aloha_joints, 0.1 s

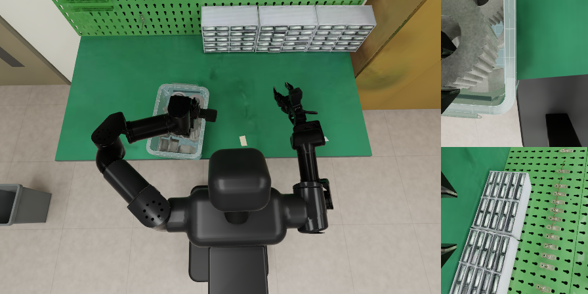R joints -1 -22 -1 -113 -12 34 12, 589 -265 279, 94 24 -22, 28 -95 15, 54. L joints -83 46 -98 -118 1 65 -87, 393 191 222, -18 8 -98, -98 11 19, 36. Camera -34 40 1261, 32 0 -95, -3 -100 -1
[-1.442, 0.811, -1.716, -2.055, 0.013, 1.133, -1.511, 0.34, -0.025, -0.383, -0.011, -1.980, -0.215, 0.602, 0.218, 0.51]

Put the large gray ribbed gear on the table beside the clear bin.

[-1.431, 0.739, -1.701, -2.037, 0.014, 1.143, -1.492, 0.15, -0.015, -0.466, -0.017, -2.029, -0.234, 0.709, 0.287, 0.50]
